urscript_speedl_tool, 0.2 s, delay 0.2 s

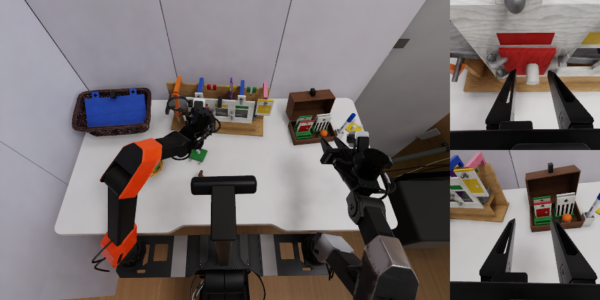R 325 629 399, -14 28 95, 98 17 9, 42. L -81 730 568, 6 49 87, 100 0 -7, 38. Camera 855, 0 87 50, 100 0 0

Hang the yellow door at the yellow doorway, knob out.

speedl(in_tool([0.024, 0.103, 0.045, -0.36, -0.05, 1.04]), a=5) # right
rq_move(141) # right
speedl(in_tool([-0.006, -0.001, -0.086, 0.00, 0.00, 0.00]), a=5) # left
rq_move(149) # left
